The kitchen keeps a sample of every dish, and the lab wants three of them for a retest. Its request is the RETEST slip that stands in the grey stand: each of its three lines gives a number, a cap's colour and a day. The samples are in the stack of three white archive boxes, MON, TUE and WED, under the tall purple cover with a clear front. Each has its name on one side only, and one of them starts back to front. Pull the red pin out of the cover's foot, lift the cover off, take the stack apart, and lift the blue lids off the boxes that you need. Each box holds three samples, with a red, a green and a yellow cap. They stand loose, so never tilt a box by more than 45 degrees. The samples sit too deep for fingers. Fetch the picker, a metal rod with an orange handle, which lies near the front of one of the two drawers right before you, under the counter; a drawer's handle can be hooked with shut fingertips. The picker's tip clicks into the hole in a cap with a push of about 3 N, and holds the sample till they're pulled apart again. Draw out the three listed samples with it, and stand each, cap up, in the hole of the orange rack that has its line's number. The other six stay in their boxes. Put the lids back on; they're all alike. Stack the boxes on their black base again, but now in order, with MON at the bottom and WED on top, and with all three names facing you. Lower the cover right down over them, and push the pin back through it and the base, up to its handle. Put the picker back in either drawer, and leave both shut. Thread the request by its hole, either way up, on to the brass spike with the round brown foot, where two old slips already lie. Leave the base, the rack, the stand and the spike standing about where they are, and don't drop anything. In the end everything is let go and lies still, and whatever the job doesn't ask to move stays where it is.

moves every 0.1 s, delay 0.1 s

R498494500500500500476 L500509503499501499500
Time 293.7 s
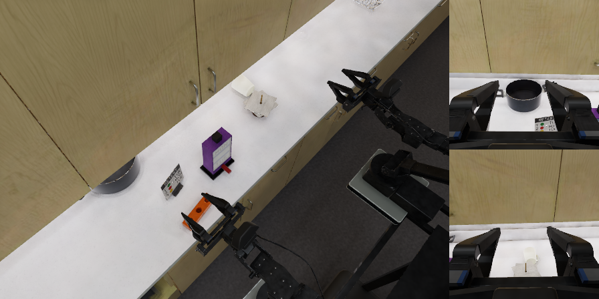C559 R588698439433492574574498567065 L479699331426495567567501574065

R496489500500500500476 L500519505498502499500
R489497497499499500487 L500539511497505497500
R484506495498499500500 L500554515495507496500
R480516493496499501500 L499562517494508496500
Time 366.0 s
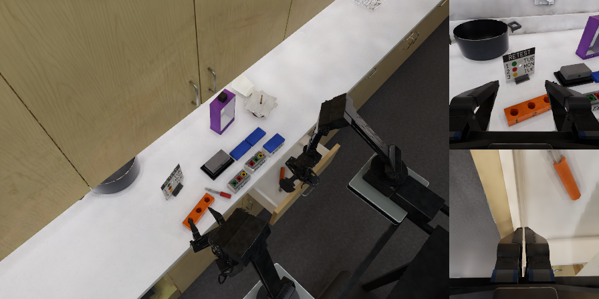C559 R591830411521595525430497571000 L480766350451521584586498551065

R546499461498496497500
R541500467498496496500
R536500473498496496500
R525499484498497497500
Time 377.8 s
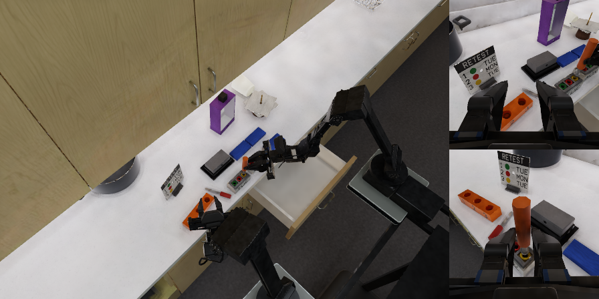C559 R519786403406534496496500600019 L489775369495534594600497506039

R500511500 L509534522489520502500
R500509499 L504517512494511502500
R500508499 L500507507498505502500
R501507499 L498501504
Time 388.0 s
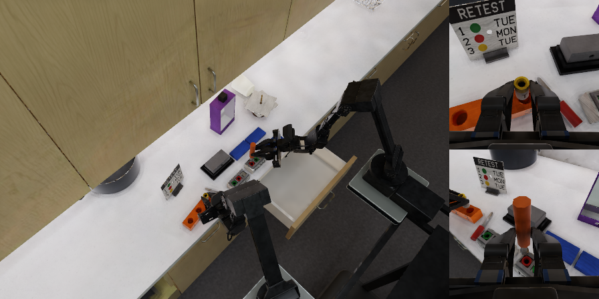C559 R527781416406534507508501600019 L482798380448545573581499558019

R503512503 L502509502
R503512503 L502511501
R501507502 L501511500
R498501501 L500510500
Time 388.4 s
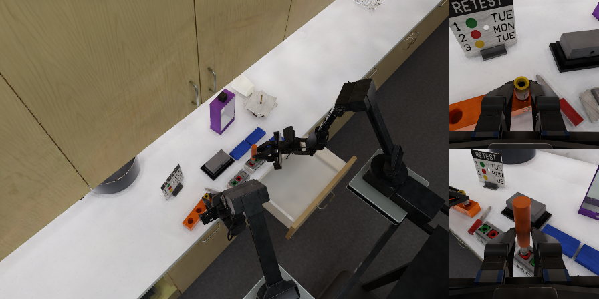C559 R529786416406535507509502600019 L483802380449545573582499558019

R497498501 L500511500
R497498501 L500511500
R497498501 L500508499
R498499501 L500504500
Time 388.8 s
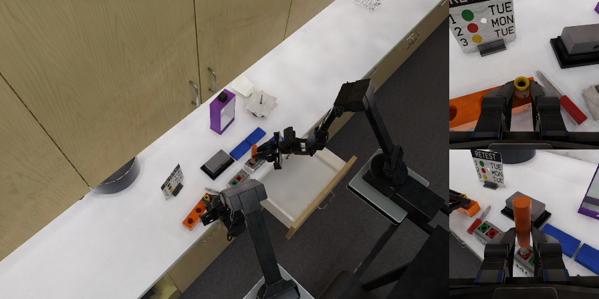C559 R529786417406534508509502600019 L483805380448545573581499558019

hold
hold
hold
hold
R500503500 L500501499500500500514
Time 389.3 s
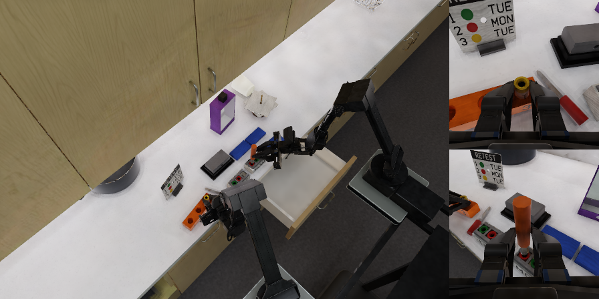C559 R528786417406534507508502600019 L483805381448544573581499558019

R500508500 L500501499499500500514
R500510500 L500501499499500500510
R500510500
R500508500 L502493493
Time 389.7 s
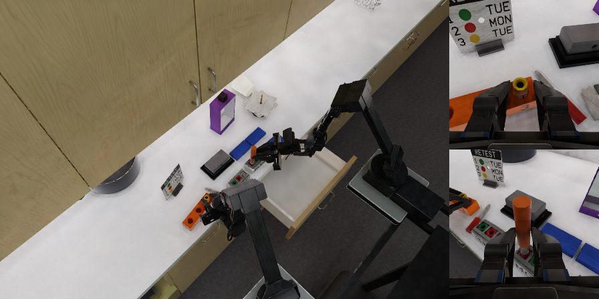C559 R528789416406534507508502600019 L483805381449544574582499557031

R500508501 L505485489
R501507500 L509473484500503498507
R501504500 L512462485502507498507
R502504500 L508462488504515496500
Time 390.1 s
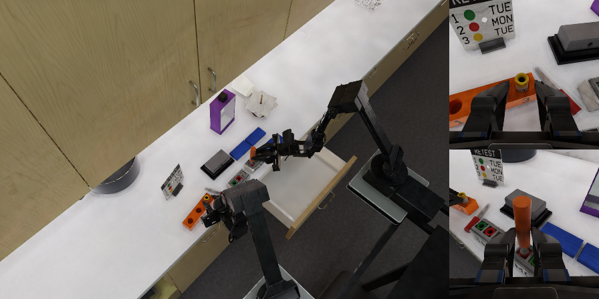C559 R528790417406533507508501600019 L486799377452546575584498555037

R502504500 L503466491505521495500
R501498500 L499469492505525497500
R501493501 L500471494505528499500
R500485500 L503474494503531503500
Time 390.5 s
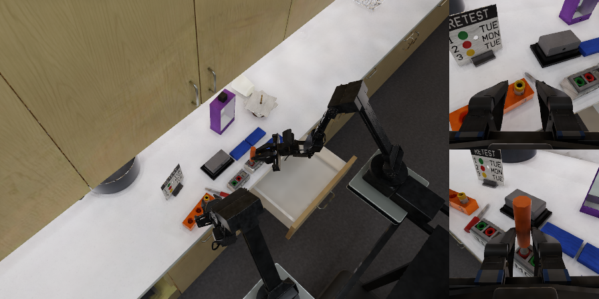C559 R528789417406533507508501600019 L487789374477544587595490530038

R500479500 L502476494502533506500
R500467500 L499482493501529508500
R501461499 L497489492499525509500
R490462489500498501490 L497493495499515506500
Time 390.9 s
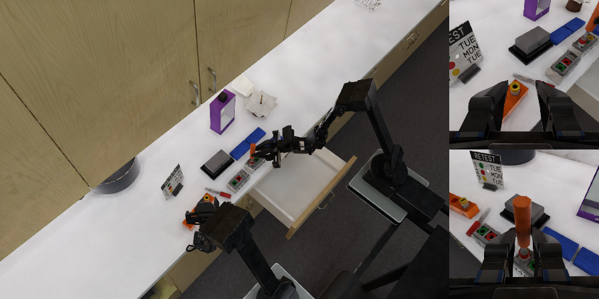C559 R527781417406534508508501600019 L487785371506544590600495495038

R478467478500496501490 L498494499500508504500
R460479460500493501490 L498494501501503503500
R445485449500491502490 L496493502502501502500
R439490444500490501490 L495493502
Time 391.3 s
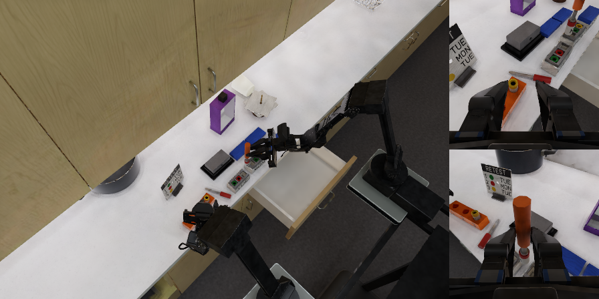C559 R516774408406534502502500600019 L488785370512545589599497488038

R439496445500490500490 L495493502
R442498447499491500490 L496495501
R443496449499491501490 L497496501
R456496460499493501490 L498498500
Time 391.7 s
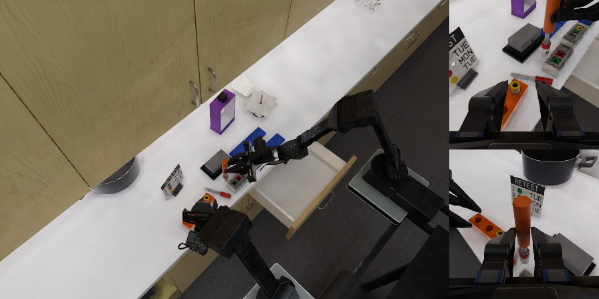C559 R496774390407535491491500600019 L487784370511544589599498488038

R468495470500495501490
R482495484500497501490
R490494491
R495493495
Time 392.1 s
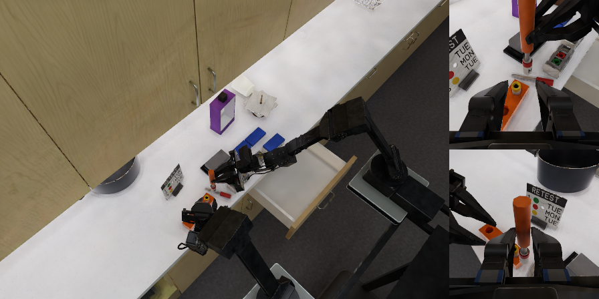C559 R489775384407535488487499599019 L487784371511544589599499488038

R496493495
R497493495
R497493495
R497494495
R498494496
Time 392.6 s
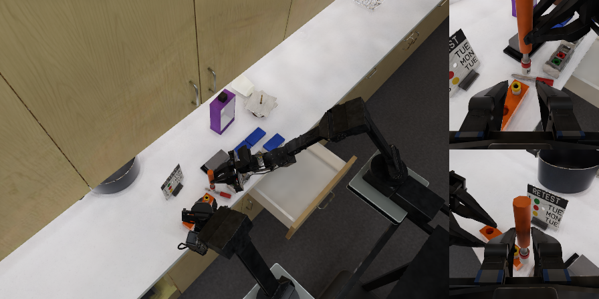C559 R488775383407535487486500599019 L487784371511543589599499488038

R499495499
R499496500
R499497501
R499497501
R499497500
R500497501
R500497500
R499497500
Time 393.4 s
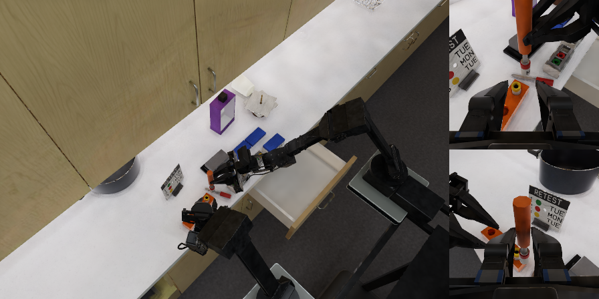C559 R488774383407534487486500599019 L487784371511543589599499488038

hold
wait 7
L502503507
L503507514
L506514523
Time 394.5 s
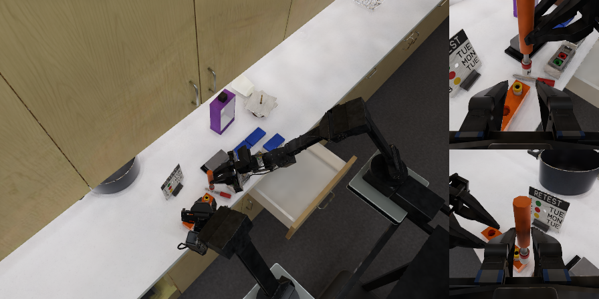C559 R488774383407534487486500599019 L486784372510543590599499490038

L509519529
L509519530
L508517528
L506515522
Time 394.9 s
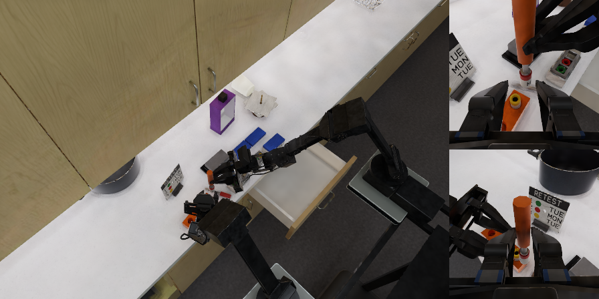C559 R488774383407534487486500599019 L488789382510543590599499489038

L505512518
L503507511
L503505505
L503504502
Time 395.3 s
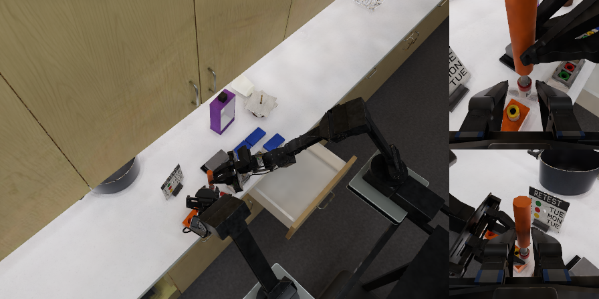C559 R488774383407534487486500599019 L489791386510543590599499489038

L503503501
L503503502
L503503502
L503502501
L502501501
hold
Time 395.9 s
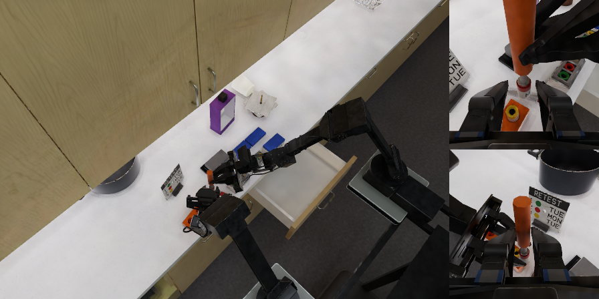C559 R488774383407534487486500599019 L489792386511543589599499489038

hold
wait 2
L500500500500500500473
L500499500500500500473
L500500500500500500484
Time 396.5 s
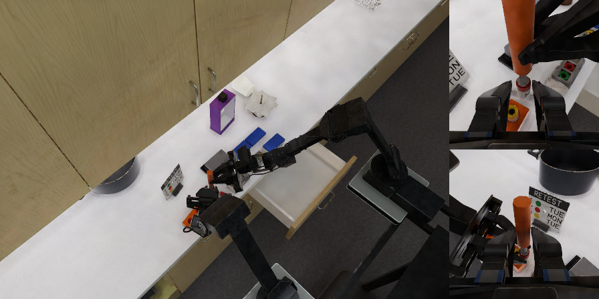C559 R488774383407534487486500599019 L490792386511543589599499488020

L499499500500499500492
L499500500500500500492
L499500499500500500492
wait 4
R499494500
R499488500
R503477501
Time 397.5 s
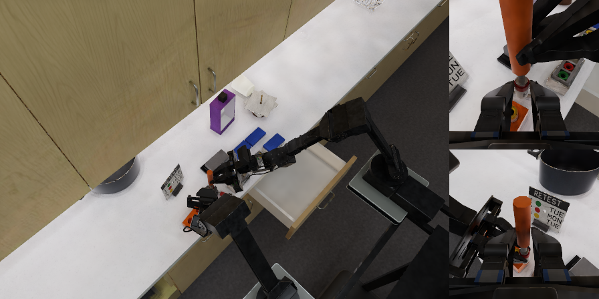C559 R488773383407535487486500599019 L490792387511543589599499488020

R507467503
R532492515500501500490
R554519528500502500490
R560535535500503500490 L497493497500495500490
